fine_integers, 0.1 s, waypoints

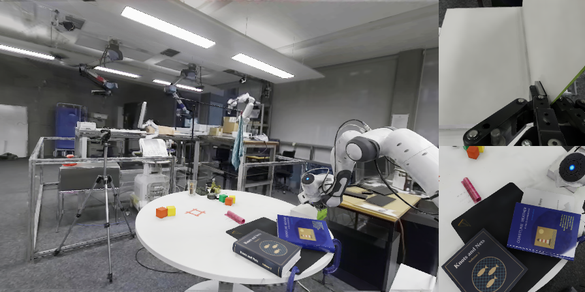R 594 -451 98, 6 -75 -66, -100 -7 -2, 3. Camera 68 939 549, 73 -67 -7, -67 -74 8
59427,-45124,9793,17808,-16813,8249,347

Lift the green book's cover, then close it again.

55211,-45415,9918,17555,-16818,8037,5
